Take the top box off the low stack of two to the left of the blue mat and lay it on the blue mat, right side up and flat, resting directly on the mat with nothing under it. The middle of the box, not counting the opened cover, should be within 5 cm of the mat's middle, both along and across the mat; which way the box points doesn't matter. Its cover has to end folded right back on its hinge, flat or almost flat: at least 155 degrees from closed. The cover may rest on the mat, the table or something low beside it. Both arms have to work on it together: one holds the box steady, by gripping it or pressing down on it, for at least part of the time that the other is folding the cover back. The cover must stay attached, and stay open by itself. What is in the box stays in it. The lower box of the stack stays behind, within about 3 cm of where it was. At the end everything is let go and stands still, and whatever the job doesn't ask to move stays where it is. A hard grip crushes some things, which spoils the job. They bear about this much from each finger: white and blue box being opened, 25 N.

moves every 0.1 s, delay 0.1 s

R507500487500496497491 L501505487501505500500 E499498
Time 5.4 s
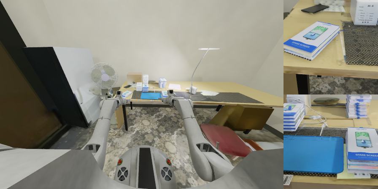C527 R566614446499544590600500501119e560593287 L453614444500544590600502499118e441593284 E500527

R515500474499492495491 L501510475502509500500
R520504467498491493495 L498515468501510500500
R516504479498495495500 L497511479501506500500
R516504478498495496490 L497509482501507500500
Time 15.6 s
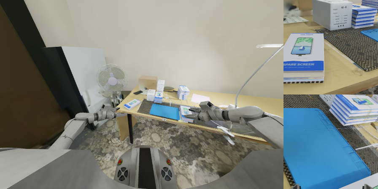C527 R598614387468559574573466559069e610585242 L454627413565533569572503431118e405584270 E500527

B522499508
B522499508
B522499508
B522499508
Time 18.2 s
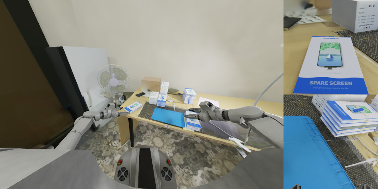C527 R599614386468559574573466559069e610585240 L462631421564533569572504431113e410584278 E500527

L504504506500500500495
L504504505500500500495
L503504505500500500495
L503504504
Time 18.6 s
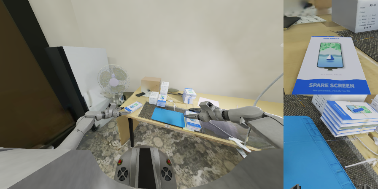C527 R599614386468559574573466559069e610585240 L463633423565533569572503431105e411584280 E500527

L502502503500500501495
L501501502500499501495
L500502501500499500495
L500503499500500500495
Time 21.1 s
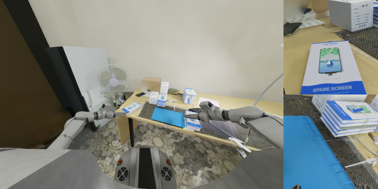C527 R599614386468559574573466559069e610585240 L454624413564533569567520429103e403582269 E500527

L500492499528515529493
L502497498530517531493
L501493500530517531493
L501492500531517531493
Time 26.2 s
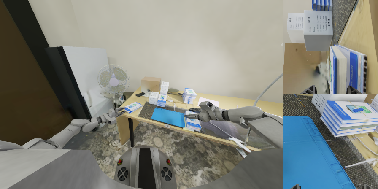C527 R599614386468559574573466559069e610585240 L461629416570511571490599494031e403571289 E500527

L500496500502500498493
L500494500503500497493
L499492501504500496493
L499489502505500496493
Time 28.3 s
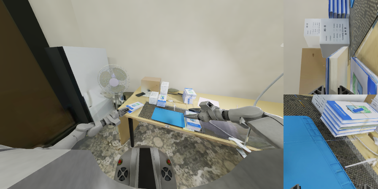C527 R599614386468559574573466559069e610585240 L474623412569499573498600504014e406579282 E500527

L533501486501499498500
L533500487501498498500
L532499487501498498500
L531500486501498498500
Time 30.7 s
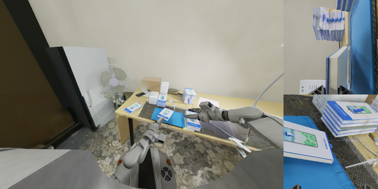C527 R597615386466558574572465560069e610585240 L554627381561500579497600502014e441601255 E500527

R498500502e500500501 L505499502e501499507
Re500500500 L498500503e494499509
R496503502 L510502500499498500500
R496503502e499501501 L509502500e505500507
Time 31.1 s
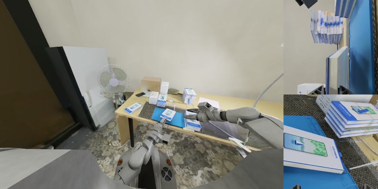C527 R596616386466558574572465560069e610585241 L557627381560501580497600502014e443602258 E500527

R492505504501497499500 L511502499498500501500
R494504504e500500503 L503503503e499499507
R493505505501497499500 L507503501497499502500
R490507505501496499500 L504504501496499503500
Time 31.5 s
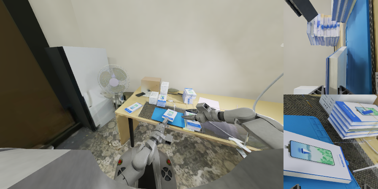C527 R594618388464558573569464562069e610585242 L561629381560504580495600499014e445601260 E500527

R489508505501496499500 L502501501496500503500
R491506505501496498500 L500500501494500504514
R492505505501496498500 L500500500492500506512
R494504504501496498500 L500498500492500506522
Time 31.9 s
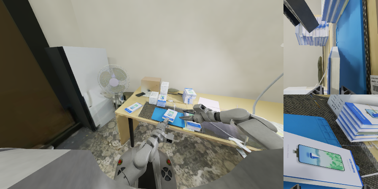C527 R590621389462558572565462566069e610585243 L561630381559515579488599490024e445601260 E500527

R495504503501495498500 L499499500492500505517
R495503502501495499500 L498498499494500504523
R496502502501495499500 L498496499496500504517
R497502501501496499500 L497497498498499502509
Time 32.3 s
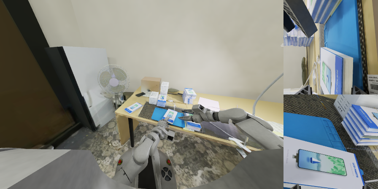C527 R588622390458558570560461569069e611585245 L561630380558527577482596480052e445601260 E500527

R498501501 L496498497
R498501500500498499500 L496501494
R497501500 L495501494
R498501500501498499500 L495501495
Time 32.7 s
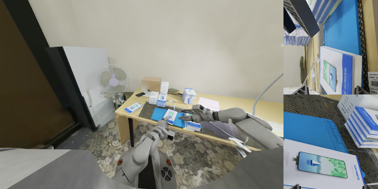C527 R588622391457558569559460570069e611584246 L560629379557527577482596480053e444601259 E500527

R498501500 L497502497
L498502499
L498501500
L498501500
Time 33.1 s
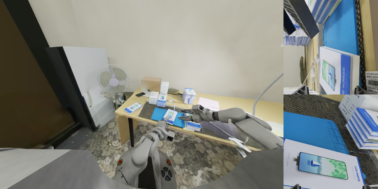C527 R588623391457558569558459571069e611584246 L559629378557527577482596480053e444602258 E500527

hold
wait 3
L502501505499500501500
L505502510499499502500
L506500511
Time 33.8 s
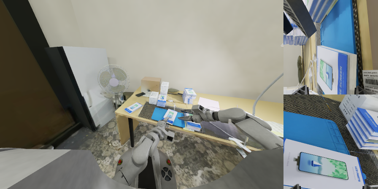C527 R588622391456558569557459571069e611584246 L559630380556529578480596479053e444601259 E500527

L506499507
L504496504
L503492502
L503489502
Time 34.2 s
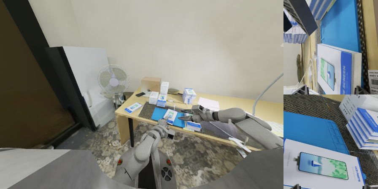C527 R588622391456558569557459571069e611584246 L561629382556529578480596478053e446601261 E500527

L504486504
L507481507
L509477510
L510470511
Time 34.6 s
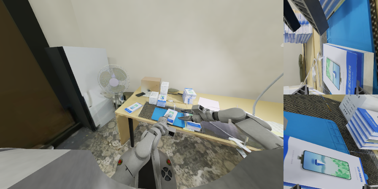C527 R588622391456558569557459571069e611584246 L562624384555530578480595478053e448601264 E500527

L510465512
L511462512
L511462512
L508476507
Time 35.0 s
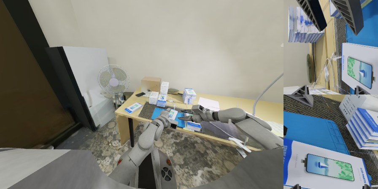C527 R588622391456558569557459571069e611584246 L565611389555530578480595478053e451600268 E500527

L505489503
L503498500
L503498499
L503499499
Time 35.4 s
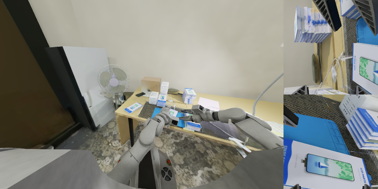C527 R588622391456558569557459571069e611584246 L566608390555529578481596478053e453600270 E500527

L503499499
L502499500
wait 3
L497513492
L492525485
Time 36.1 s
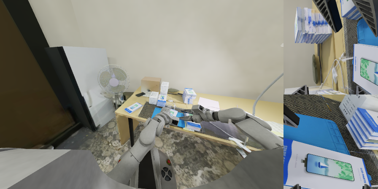C527 R588622391456558569557459571069e611584246 L566609389556528578481596479053e452600269 E500527

L490532482499500499500
L490533485
L491533487
L491529490498500501500
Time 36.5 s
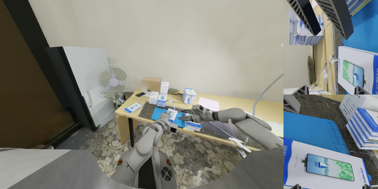C527 R588622391456558569557459571069e611584246 L563620383557527578481596480053e448601263 E500527

L493524494
L495519498
L496515499
L498510501
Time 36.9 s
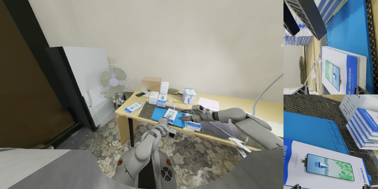C527 R588622391456558569557459571069e611584246 L562628381556529577480596479053e447601261 E500527

L500508503
L501506505
L502501507
L503499507
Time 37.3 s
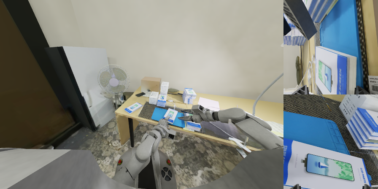C527 R588623391456558569557459571069e611584246 L563630382556530577480595478053e448601262 E500527

L503499507
L503499507
L502499506
L500499504
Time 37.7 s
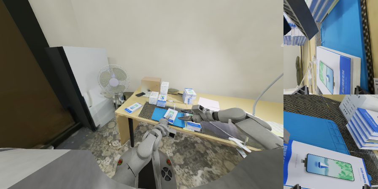C527 R588623391456558569557459571069e611584246 L564630384556529577480596478053e449601264 E500527

hold
hold
hold
hold
hold
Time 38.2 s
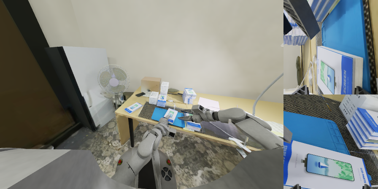C527 R588623391456558569557459571069e611584246 L564630385556529577481596478053e449601265 E500527

hold
L499496501
L498493502500499501500
L500489503
L501486504
L503480507502499499500
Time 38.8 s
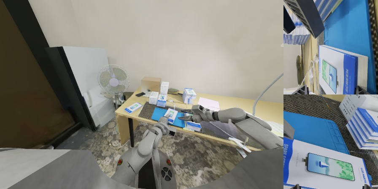C527 R588623391456558569557459571069e611584246 L564627385556530577480595477053e450601265 E500527

L505477510
L507471511
L508465512
L508463512
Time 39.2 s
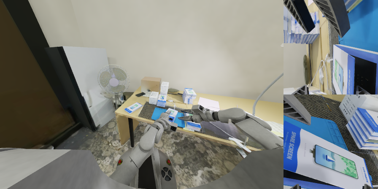C527 R588623391456558569557459571069e611584246 L566617389556529578481596478053e452600269 E500527

L508464512
L505477508
L502489503
L500498500
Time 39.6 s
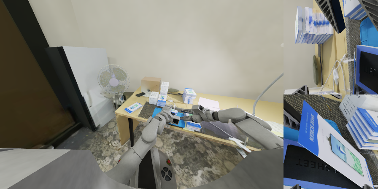C527 R588623391456558569557459571069e611584247 L569608393556528578481596479053e455599273 E500527

hold
hold
R496502514
R492505528499499500500
R496500529
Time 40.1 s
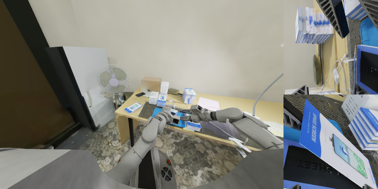C527 R585625395455559567556460572069e611585250 L569608393556528578481596479053e455599273 E500527

R495494524
R488496519
R494494515 L492502488
R503490511 L484505475499501500500
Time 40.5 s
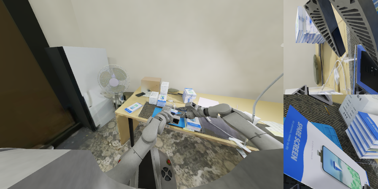C527 R581624403455558568556459572069e610585258 L568607391556527578481596480053e454599271 E500527

R505492507 L483510474
R504493507499501501500 L492523486497501502491
R505491509498502502500 L499536495496501503491
R505490509499502502500 L501535499496500503495
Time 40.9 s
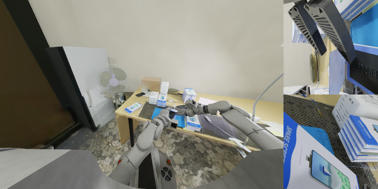C527 R583620406456559568557460572069e610584262 L563614385555531577479595477044e450600266 E500527

R506490512499503503500 L502534502496500503491
R507490514497503504500 L504534504496500502490
R508489517497503504500 L503527504497500502495
R509489518498504504500 L502519503
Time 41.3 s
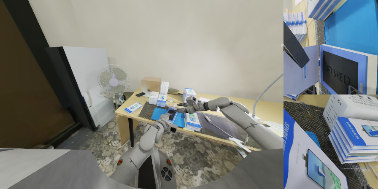C527 R586617411456559568561465571069e610583269 L564628386554537576475593472034e451600267 E500527

R512492525497506506500 L501512502
R514494531495508509500 L500509501
R514492531495508509500 L500507500e497499504
R514496532495510509500 L500505500
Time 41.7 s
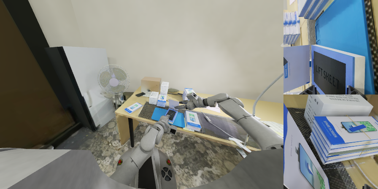C527 R592616421457559568570475567069e607580280 L565630387554537576475593472034e452600268 E500527

R514502533494512511500 L499504500
R508501522496508508500 L499504500
R506501518496509508500 L499504500
R508507520494512511500 L499504500
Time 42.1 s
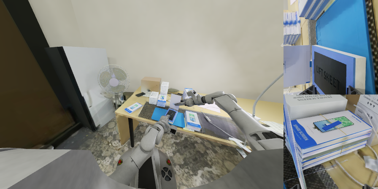C527 R597617430459559570581488558069e602577291 L565630387554537576475593472034e451600269 E500527

R507512520494512514500 L499504499
R506512518494512514500 L499503499
R506512517494513514500 L499503499
R506511517495513514500 L499503500
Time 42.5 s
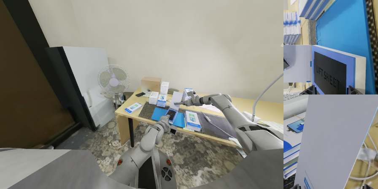C527 R600623437461558572590508543069e597575299 L565630387554537576476593472034e451600269 E500527

R505513515495512515500 L499503500
R505514514494512515500 L499503499
R506515513495512515500 L499503499
R506515512495512515500 L499503500
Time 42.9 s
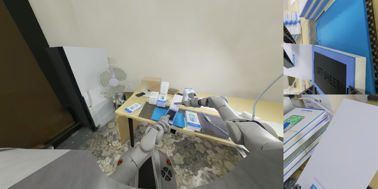C527 R603630442462556574592529525069e592570307 L565630387554537576476593472034e451600269 E500527

R508510504497507510500 L499503500
R509502498499503505500 L499503499
R514496491501501501500 L499503499
R517493486 L499503500
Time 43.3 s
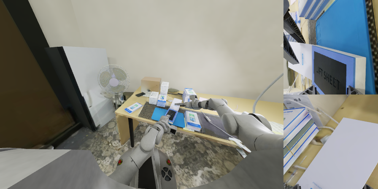C527 R607632442462554575591537519069e592567309 L565630387554537576476593472034e451600269 E500527

R516486482501500498520 L499503500
R514479484501500498520 L499503499
R511482486500500498512 L499503499
R508485489500500498533 L499503500
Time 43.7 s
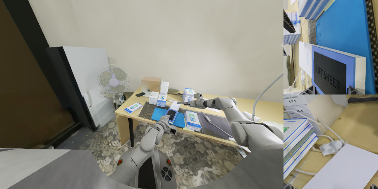C527 R613625437463554576592534520088e596571303 L565630387554537576476593472034e451600269 E500527

R506485492500499499532 L499503500
R505488493500499499518 L499503499
R504489494 L499503499
R502491495 L499503500
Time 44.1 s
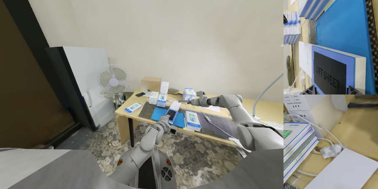C527 R615619434464554576592532521118e599572300 L565630387554537576476593472034e451600269 E500527

R502493496 L499503500
R502494496 L499503499
R502494496 L499503499
R501494496500500500500 L499503500
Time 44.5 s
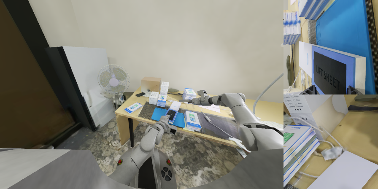C527 R616616433464554576592532521118e600572299 L565630387554537576476593472034e451600269 E500527

R501494497 L499503500
R501497498 L499503499
R501499498 L499503499
L499503500
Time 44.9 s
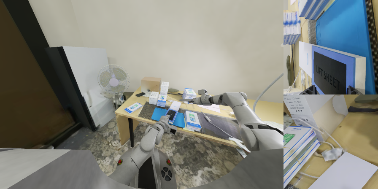C527 R616615433464555576592531522118e601572299 L565630387554537576476593472034e451600269 E500527

L499503500
L499503499
L499503499
L499503499
L499503500
L497488497499500500521
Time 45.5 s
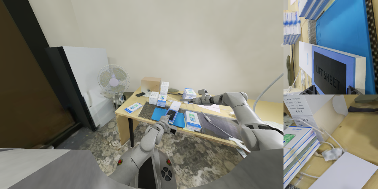C527 R616615432464554576592532521118e601572298 L565630387554537576476593472034e451600269 E500527

L495474494499500500521
L492460489500500500540
L489454485500500500540
L489457484500500500540
